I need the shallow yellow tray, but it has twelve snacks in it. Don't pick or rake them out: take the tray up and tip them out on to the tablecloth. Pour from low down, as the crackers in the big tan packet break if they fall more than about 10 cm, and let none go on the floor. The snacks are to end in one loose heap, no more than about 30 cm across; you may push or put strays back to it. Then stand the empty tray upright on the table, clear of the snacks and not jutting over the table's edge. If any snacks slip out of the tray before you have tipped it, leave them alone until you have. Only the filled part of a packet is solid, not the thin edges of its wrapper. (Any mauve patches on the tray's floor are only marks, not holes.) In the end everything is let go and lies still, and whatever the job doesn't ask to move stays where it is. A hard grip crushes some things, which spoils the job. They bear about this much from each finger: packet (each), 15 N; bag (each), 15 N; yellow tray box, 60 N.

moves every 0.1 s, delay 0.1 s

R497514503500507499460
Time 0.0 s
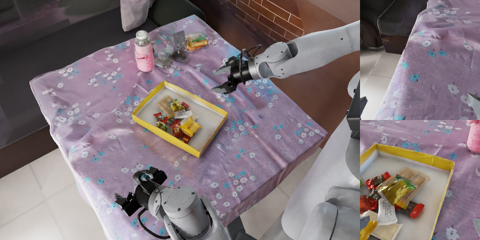C553 R531696443422559519525501597082e650622426 L464693338435557550563504578083e547678243

R493529506500515499460
R485546504498518499460
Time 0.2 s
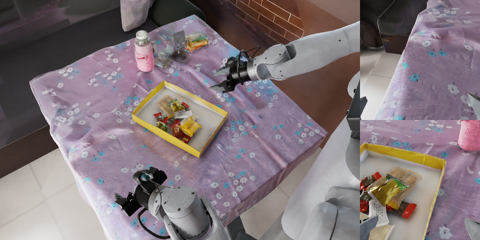C553 R530701446425559530536499593049e647627427 L464693338435557550563504578083e547678243

R479555507498519498479
R478546505497514499492
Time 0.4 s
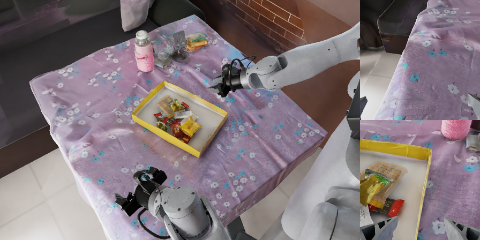C553 R527712449432561541550498587029e641636428 L464693338435557550563504578083e547678243

R480533502498508500500
R489516502499504500500
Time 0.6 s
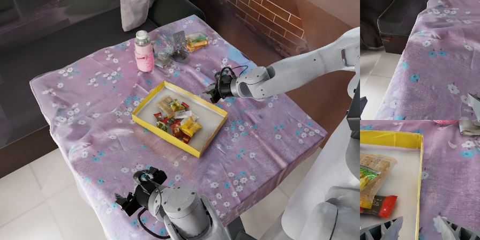C553 R523719450435561544555499583029e636644427 L464693338435557550563504578082e547678243

R495505499
hold
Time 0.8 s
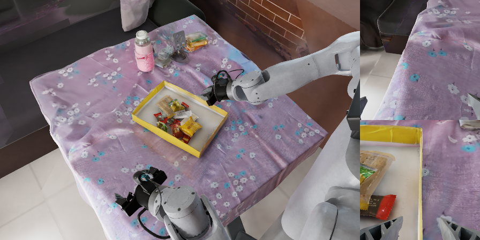C553 R522720449435562544556500583029e635646427 L464693338435557550563504578083e547678243

hold
hold
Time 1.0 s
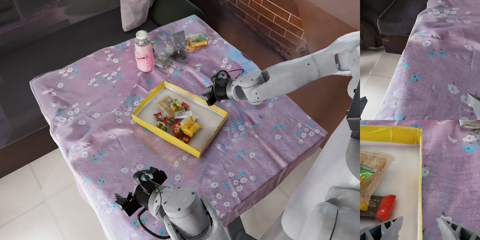C553 R522720449435562544556500583029e634647427 L464693338435557550563504578083e547678243

hold
R494509503
R489519506
R487523507
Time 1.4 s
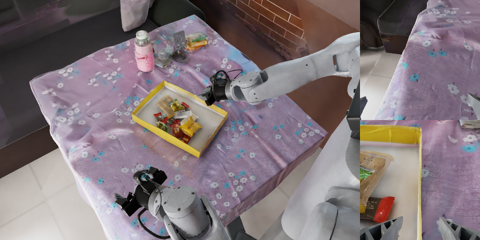C553 R520724451435562544556500583029e632649426 L464693338435557550563504578083e547678243

R487523507
R490517505500500500484
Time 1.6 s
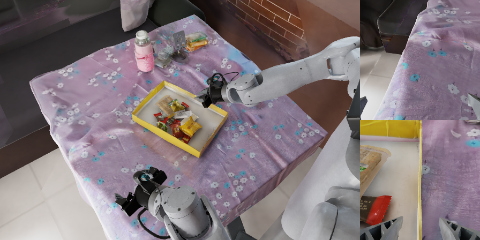C553 R518727452435562544556500583029e630651426 L464693338435557550563504578083e547678243

R493513503500500500484
R496506502500500501479
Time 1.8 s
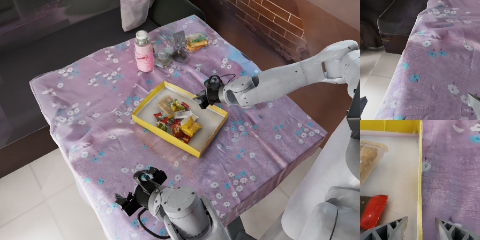C553 R516730453435562544556500583017e627653425 L464693338435557550563504578083e547678243

R499502500500500500486
hold
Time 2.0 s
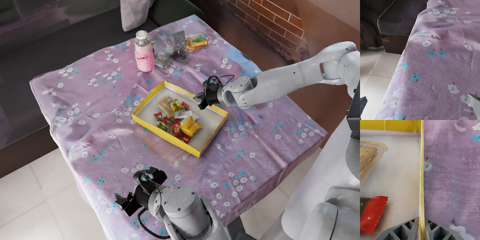C553 R515731453434562544556501583003e627654425 L464693338435557550563504578083e547678243

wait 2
R500495500
R500489500502500499498
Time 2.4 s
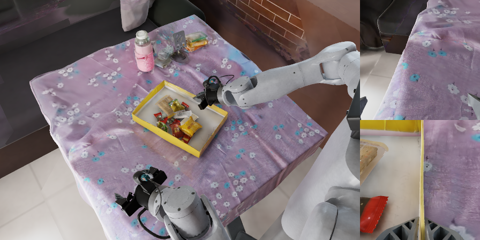C553 R515731453435562544556500583003e627654425 L464693338435557550563504578082e547678243

R499480500504500498498
R498475500506500497498
